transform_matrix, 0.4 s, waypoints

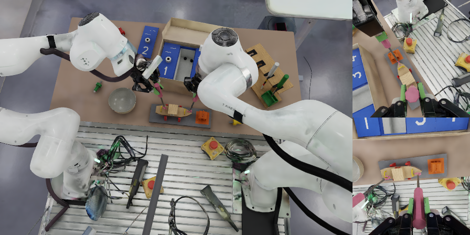R 219 -84 249, 0 12 -99, -7 -99 -12, 19. L 223 67 258, -22 -59 -77, -90 42 -6, 19. Camera -248 -25 1162, 37 1 -93, 8 -100 1
right matrix: 0.997 -0.074 0.005 0.219 -0.074 -0.990 0.120 -0.084 -0.004 -0.120 -0.993 0.249; gripper: 0.019
left matrix: -0.363 -0.905 -0.224 0.223 -0.687 0.422 -0.592 0.067 0.630 -0.061 -0.774 0.258; gripper: 0.019

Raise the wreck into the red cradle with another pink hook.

right matrix: 0.997 -0.074 0.004 0.220 -0.074 -0.991 0.114 -0.090 -0.005 -0.114 -0.994 0.287; gripper: 0.000
left matrix: -0.361 -0.905 -0.227 0.221 -0.688 0.422 -0.590 0.067 0.629 -0.057 -0.775 0.312; gripper: 0.000
